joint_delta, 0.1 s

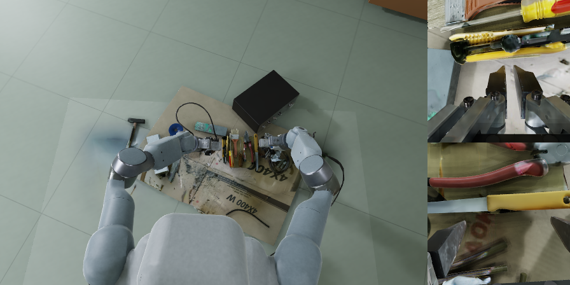R joints 0 66 -101 29 46 24 -35, 567 -256 34, 15 39 -91, 98 6 19, 87. L joints 5 -78 85 -41 -40 -3 20, 557 -40 35, 24 -53 -82, -96 -2 -27, 9. Camera 55 -20 1461, 35 1 -94, 5 -100 1

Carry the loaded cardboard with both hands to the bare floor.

R467530508437510516488501 L531466478571521480515499
